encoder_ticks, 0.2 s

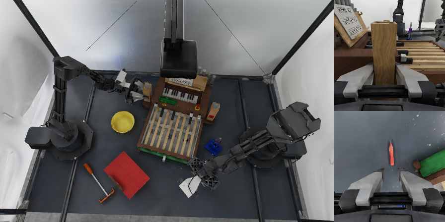R joints 25 11 29 -2 49 -15, -145 -163 53, 1 1 -100, 73 69 1, 26. L joints 61 33 33 -102 86 158, 239 106 98, -24 -97 1, -97 24 0, 34. Camera -283 6 998, 43 0 -90, 4 -100 2
2332,2168,2381,2026,2606,1883,26,2740,2424,2428,890,3025,3845,34

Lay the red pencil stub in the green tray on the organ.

2336,2211,2361,2025,2583,1865,26,2744,2432,2428,887,3041,3852,0
